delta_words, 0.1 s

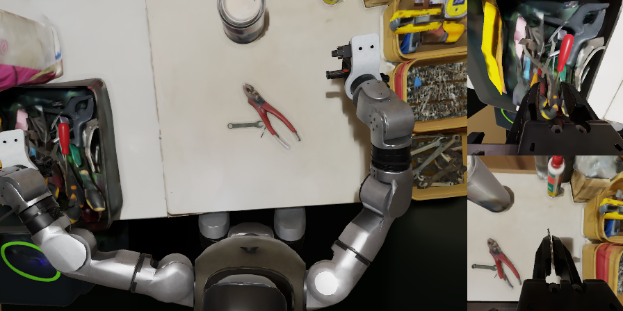R 194 715 135, -8 81 58, 99 0 14, 3. L -481 704 -80, -23 96 15, 96 20 18, 32. Camera 874, -6 99 -9, 100 6 0

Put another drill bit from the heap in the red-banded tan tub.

R right 42 up 3 away 1 cw 8 close 3 L right 0 open 1
